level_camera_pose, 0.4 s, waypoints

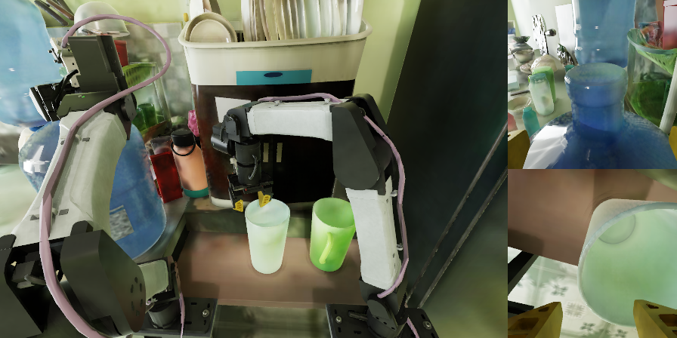R -21 401 479, 0 100 0, 96 0 28, 49. L -381 104 497, -81 3 58, 58 1 81, 94. Camera 559, -2 52 86, 100 3 0
R495600370500600500596500528049 L405526374419503558558501581094

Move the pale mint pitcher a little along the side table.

R492612370499600500596501527048 L405525374419501559559500581094
